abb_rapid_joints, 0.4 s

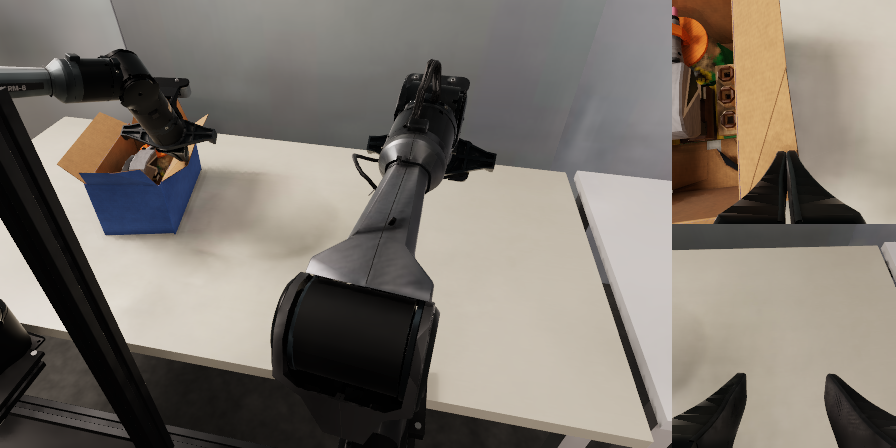R joints -6 55 -52 2 49 -2, 266 -319 269, 70 -7 -71, -10 -100 1, 54. L joints -27 96 -75 22 54 -50, 367 134 171, 48 6 -87, 12 -99 0, 0. Camera -316 -294 630, 75 15 -64, 20 -98 1
T_ROB_R: MoveAbsJ [-5.7,55.4,-52.3,2.1,49.0,-1.7], vmax, fine, tool0;
T_ROB_R: g_MoveTo 54.3;
T_ROB_L: MoveAbsJ [-26.6,96.1,-75.2,22.1,53.5,-49.9], vmax, fine, tool0;
T_ROB_L: g_MoveTo 0.0;

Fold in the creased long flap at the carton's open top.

T_ROB_R: g_MoveTo 54.0;
T_ROB_L: MoveAbsJ [-26.8,98.8,-71.9,23.9,49.2,-52.6], vmax, fine, tool0;
